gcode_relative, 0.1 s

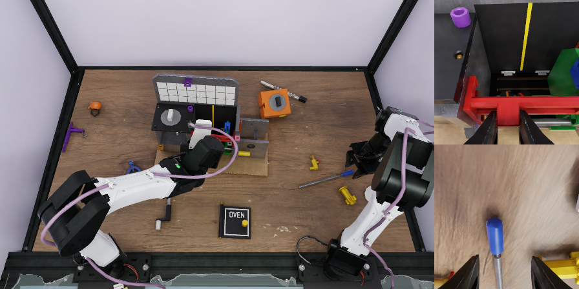R 286 -407 44, -8 17 -98, -96 -28 3, 39. L 332 64 145, 86 -8 -51, -9 -100 0, 16. Camera -178 25 979, 51 -1 -86, 0 -100 1

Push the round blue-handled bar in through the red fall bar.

T1 G91 G1 X-0.7 Y-0.4 Z-2.8 A0.0 B0.1 C-0.2 S40.0
T2 G91 G1 X0.0 Y0.0 Z0.0 A0.0 B0.0 C0.0 S0.0
